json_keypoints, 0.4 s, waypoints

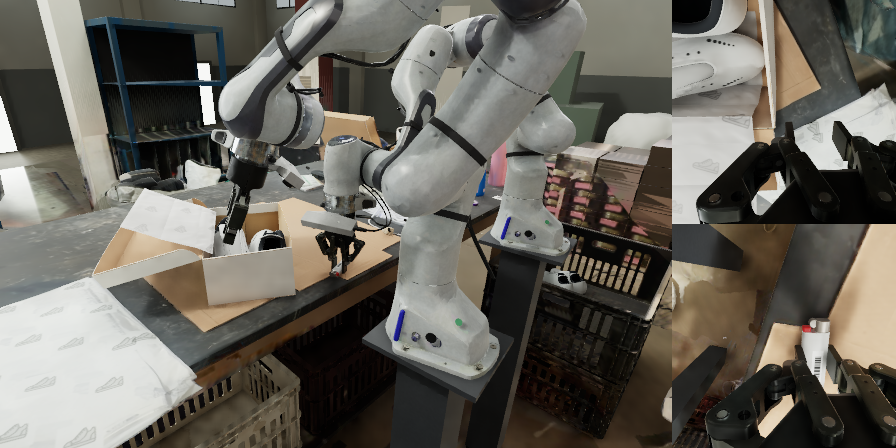R 297 207 15, 0 1 -100, 97 24 0, 25. L 353 501 198, 20 28 -94, -80 59 0, 42. Camera -290 937 540, 58 -71 -39, -77 -64 1
{"right": {"points": [297.0, 206.3, 135.4, 275.1, 201.8, 15.4, 318.8, 212.8, 15.4]}, "left": {"points": [328.2, 467.7, 311.0, 327.6, 519.3, 198.2, 377.7, 482.3, 198.3]}}

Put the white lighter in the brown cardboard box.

{"right": {"points": [309.8, 150.9, 185.2, 299.5, 148.4, 65.3, 318.9, 153.3, 65.2]}, "left": {"points": [328.1, 468.3, 311.6, 327.9, 519.1, 198.6, 377.4, 482.5, 198.9]}}
